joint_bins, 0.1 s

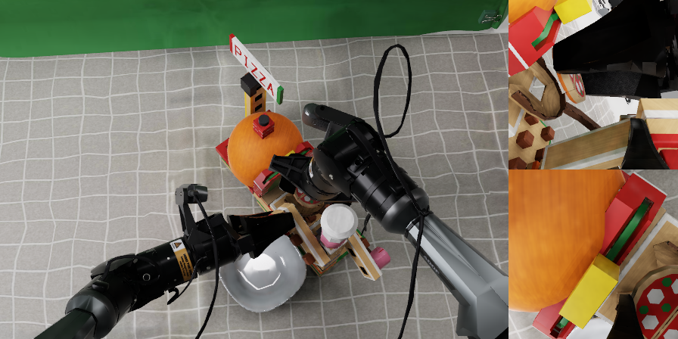R joints 31 115 -101 -2 67 55, 393 -64 113, 19 7 -98, -37 -92 -14, 50. L joints -22 104 -46 57 -61 -93, 334 -9 160, 35 -93 -12, -37 -26 89, 31. Camera 94 41 929, 38 -3 -92, -7 -100 0

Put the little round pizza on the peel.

128 128 129 128 127 128 98 128 128 128 128 128 128 46
